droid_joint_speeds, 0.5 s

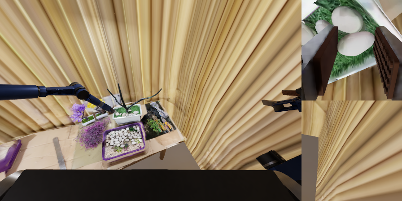R joints -89 88 154 -108 121 -36, 333 -509 555, 80 0 -60, 28 -88 38, 75. L joints 23 39 -78 92 -34 -11, 575 315 162, 36 -21 -91, 51 86 0, 28. Torso joints 196. Base. Camera 21 -2 844, 71 0 -70, 0 -100 0

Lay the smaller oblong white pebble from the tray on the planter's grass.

[0.00, 0.00, 0.00, 0.00, 0.00, 0.00, 0.00, 0.04, 0.34, 0.51, -0.26, 0.05, 0.32, 0.72, 0.000, 0.000, 0.000, -0.003]
